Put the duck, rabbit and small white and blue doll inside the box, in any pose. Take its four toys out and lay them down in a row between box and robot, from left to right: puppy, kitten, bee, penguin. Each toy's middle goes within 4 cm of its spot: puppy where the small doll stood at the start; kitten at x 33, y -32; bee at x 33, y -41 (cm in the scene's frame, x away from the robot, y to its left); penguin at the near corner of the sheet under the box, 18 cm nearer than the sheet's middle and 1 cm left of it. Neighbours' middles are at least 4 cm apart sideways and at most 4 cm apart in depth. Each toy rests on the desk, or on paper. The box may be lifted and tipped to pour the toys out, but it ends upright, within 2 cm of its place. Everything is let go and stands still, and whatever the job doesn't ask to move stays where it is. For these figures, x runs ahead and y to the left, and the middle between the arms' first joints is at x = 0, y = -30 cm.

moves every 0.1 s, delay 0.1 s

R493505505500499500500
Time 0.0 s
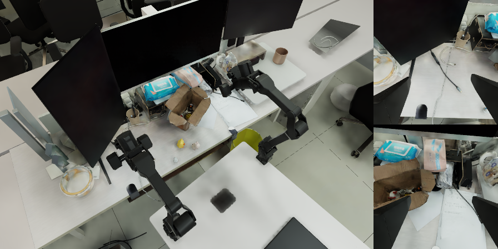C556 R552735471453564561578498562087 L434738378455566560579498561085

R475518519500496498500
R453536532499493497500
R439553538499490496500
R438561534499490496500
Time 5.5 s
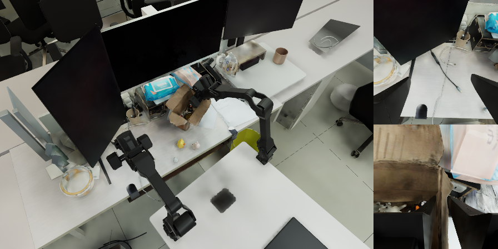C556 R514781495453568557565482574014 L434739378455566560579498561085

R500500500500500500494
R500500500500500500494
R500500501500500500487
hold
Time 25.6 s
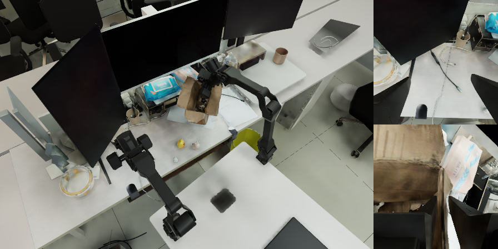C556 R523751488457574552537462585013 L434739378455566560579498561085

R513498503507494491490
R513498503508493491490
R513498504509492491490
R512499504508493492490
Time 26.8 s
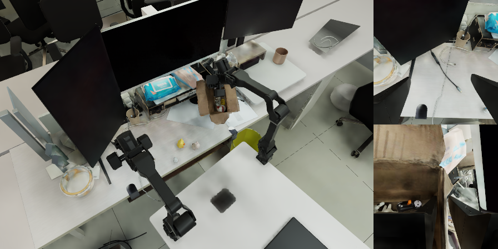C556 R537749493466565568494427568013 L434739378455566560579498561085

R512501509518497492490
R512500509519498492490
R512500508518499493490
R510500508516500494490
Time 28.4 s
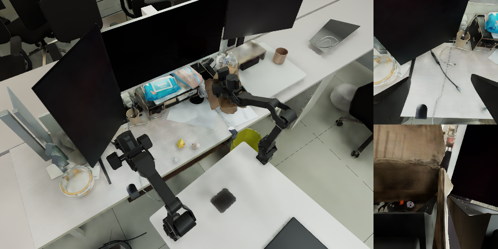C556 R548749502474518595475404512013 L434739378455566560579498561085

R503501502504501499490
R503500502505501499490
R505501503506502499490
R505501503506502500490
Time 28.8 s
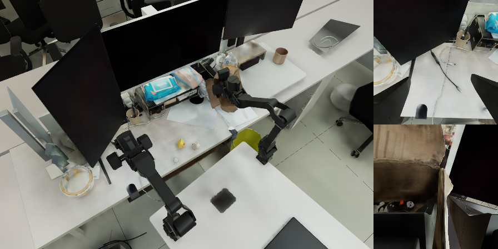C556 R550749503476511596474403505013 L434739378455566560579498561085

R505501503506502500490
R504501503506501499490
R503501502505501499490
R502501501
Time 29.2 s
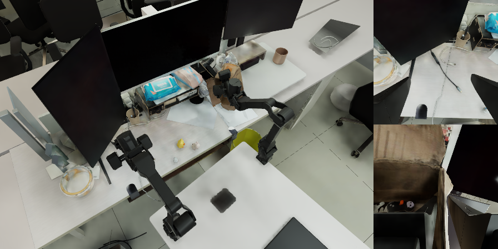C556 R551749504477504597474403498013 L434739378455566560579498561085

hold
hold
hold
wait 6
R503498503506501501490
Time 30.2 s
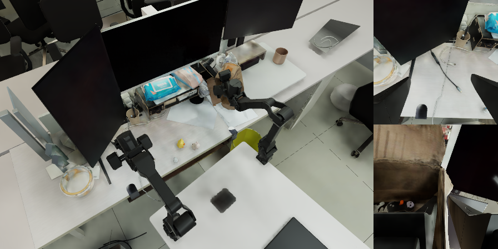C556 R552749504478503597474404497013 L434739378455566560579498561085

R506495505512502502490
R507495505513502502490
R506495503512502502490
R505497503509502501490
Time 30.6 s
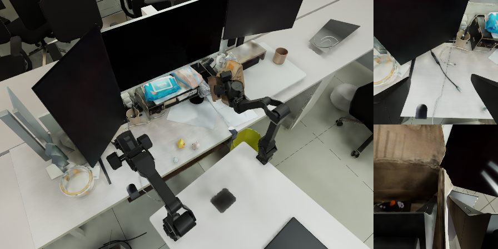C556 R554748506480488597476404484013 L434739378455566560579498561085

R503498502507501501490
R502499502505501500490
R502500501505501499490
R501499501504501499490
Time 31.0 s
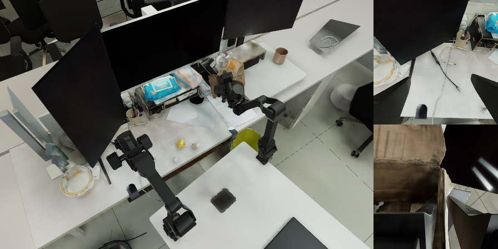C556 R555747507482479596476406475013 L434739378455566560579498561085

R502499501504501499490
R501500501503500498490
R500500501503501497490
R499502501502501497490
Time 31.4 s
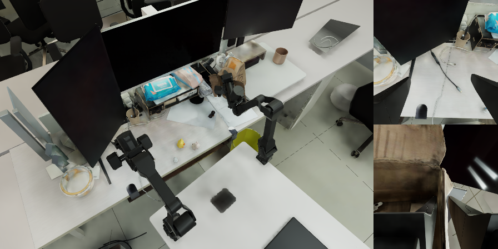C556 R556747508483475595473408471013 L434739378455566560579498561085

R499502501502501496490
R499502501501501496490
R499502501501501496490
R499503501501501496490
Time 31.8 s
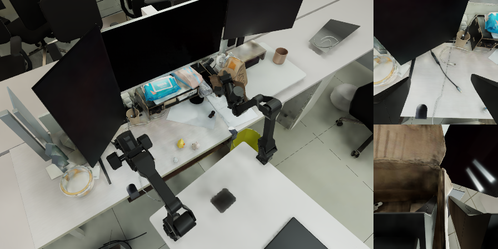C556 R555748508483474595468410469013 L434739378455566560579498561085

R500503501501502495490
R499502501501502495490
R499503501501501495490
R499503501501501495490
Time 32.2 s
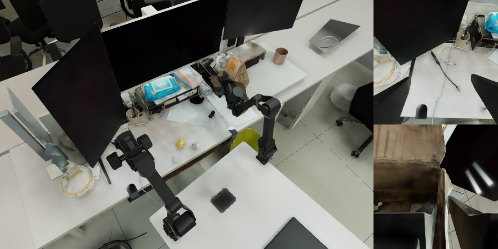C556 R555750508483474595461413469013 L434739378455566560579498561085

R499503500501501495490
R499504500501501495490
R499505500501501495490
R497506500501501495490
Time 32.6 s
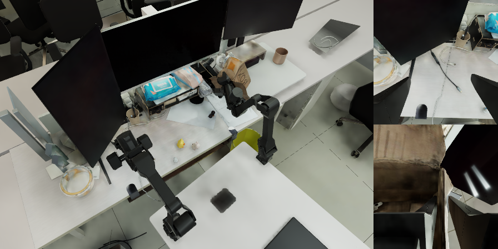C556 R555751509483474595455416469013 L434739378455566560579498561085

R497506500500501495490
R497506499500501494490
R497506499500501494490
R495506499500500494490
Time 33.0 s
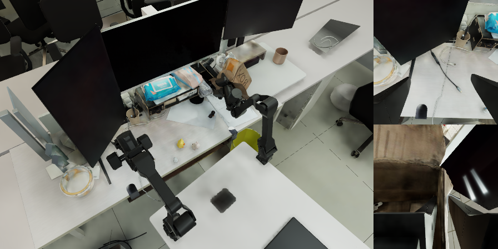C556 R554753508482474595449420469013 L434739378455566560579498561085

R495506498500500494490
R497504498500500495490
R497505498500500494490
R496504497500500494490
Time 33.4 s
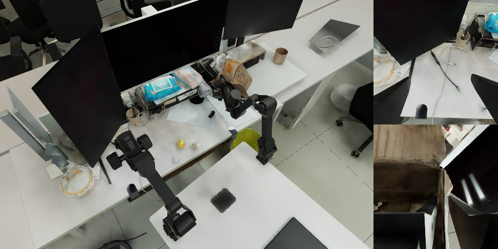C556 R552755508480476595442425469013 L434739378455566560579498561085

R496503497501500494490
R496503497501500495490
R496504497500500495490
R496504497500500494490
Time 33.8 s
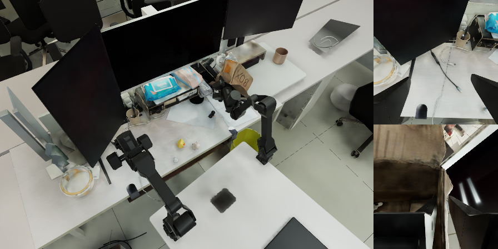C556 R551756507479477595437429468013 L434739378455566560579498561085

R496503496501500494490
R498501497501500497490
R498502498500500497490
R497502498500500496490
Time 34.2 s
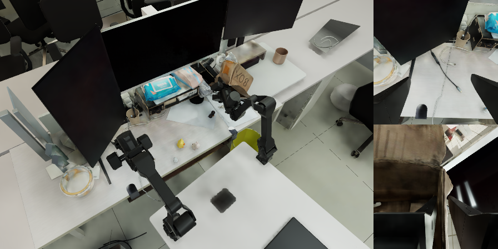C556 R550757505477477595432434468013 L434739378455566560579498561085

R497502498500500497490
R497501498501500496490
R498502498501500495490
R498502499500500497490
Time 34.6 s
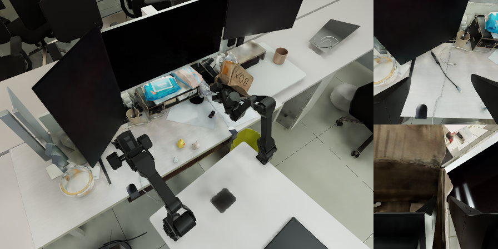C556 R549758505476478595429438468013 L434739378455566560579498561085

R498503498500500497490
R498502498501501495490
R497503498501501494490
R497503498500501494490
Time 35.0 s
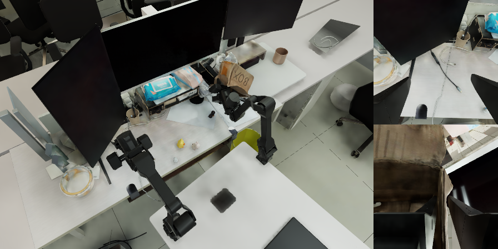C556 R548759504475478594425442467013 L434739378455566560579498561085

R497503498500500494490
R497502498501500494490
R497503499501500494490
R497502499501501494490
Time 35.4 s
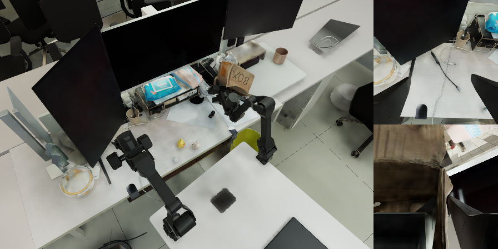C556 R547760503474480594420449467013 L434739378455566560579498561085

R498501499500500497490
hold
hold
hold
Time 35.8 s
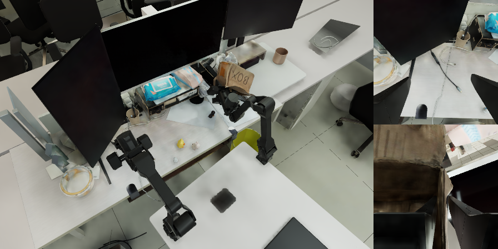C556 R546760503474481594418452467013 L434739378455566560579498561085

hold
hold
hold
hold
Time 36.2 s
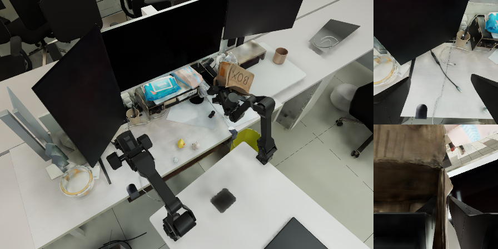C556 R546760503473481594418452467013 L434739378455566560579498561085

hold
hold
hold
hold
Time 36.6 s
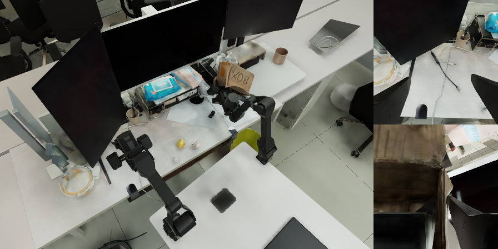C556 R546760503473481594418452467013 L434739378455566560579498561085

hold
hold
R500498502502501499490
R499497504503501498490
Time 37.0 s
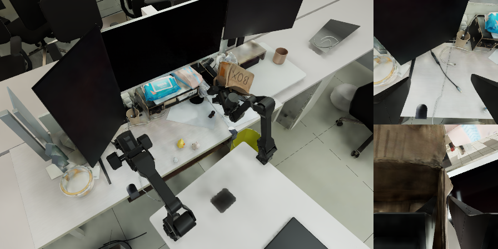C556 R546760503474480594418453467013 L434739378455566560579498561085

R498496506503501498490
R498496506503501498490
R498496506503501498490
R498495505504500498490
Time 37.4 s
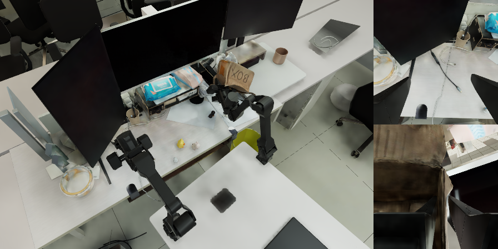C556 R546758505474477594417456466013 L434739378455566560579498561085

R498495505503500498490
R498495506503501498490
R498496506503501498490
R498496506503501498490
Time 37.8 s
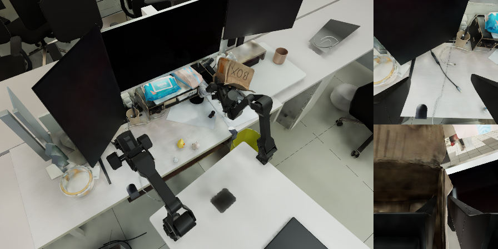C556 R545757508474474593415460465013 L434739378455566560579498561085

R498497503
hold
hold
hold
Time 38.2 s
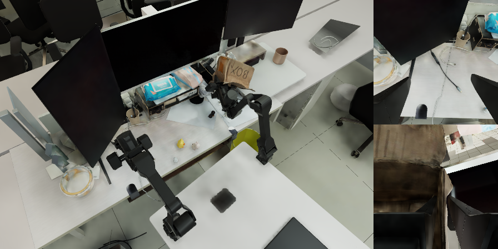C556 R545756509474472593415462465013 L434739378455566560579498561085

R503494495493498503490
R507487491486496506490
R508485489483496509490
R508487488483497509490
R507488489483497510490
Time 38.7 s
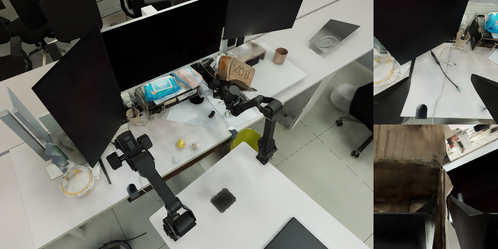C556 R547751505472486595420448469013 L434739378455566560579498561085

R506488490483497510490
R503489493484498511490
R501490495484498512490
R500492496485499513490
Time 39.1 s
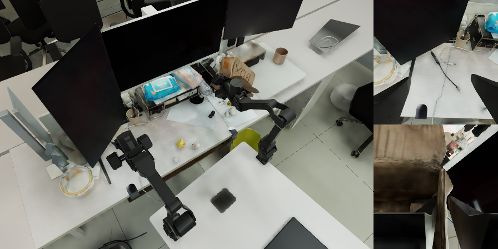C556 R549746501470504595429432481013 L434739378455566560579498561085

R499492496485499513490
R497493496485499513490
R496493495485500514490
R495494494486500514490
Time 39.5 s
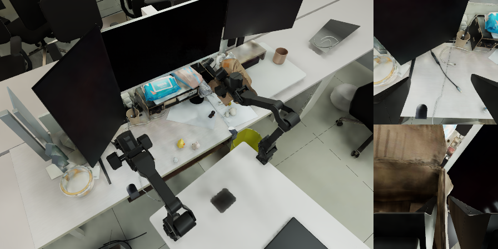C556 R548743500467518593443418496013 L434739378455566560579498561085

R496493494486501514490
R495494494486501514490
R494495494486502514490
R493496494486503514490
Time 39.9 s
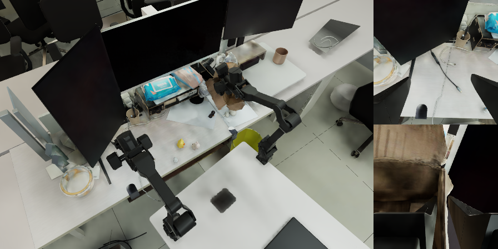C556 R546741497464529589460409514013 L434739378455566560579498561085

R493496494486503514490
R493498494486504514490
R493499494486505513490
R492500494486506513490
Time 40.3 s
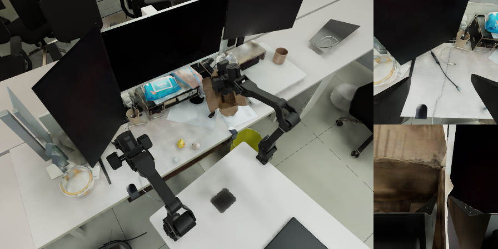C556 R543739495462539584480408533013 L434739378455566560579498561085

R492500494487507513490
R491502494486507512490
R490502494486508512490
R488503493487509512490
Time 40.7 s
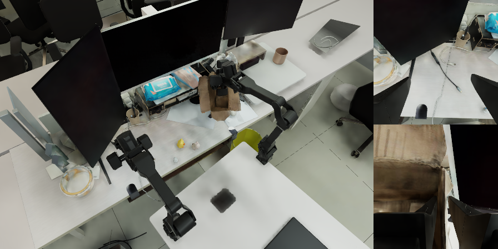C556 R539740492463549579502415553013 L434739378455566560579498561085

R488503494487509512490
R488503494487509512490
R488504495488510512490
R491503496493506507490
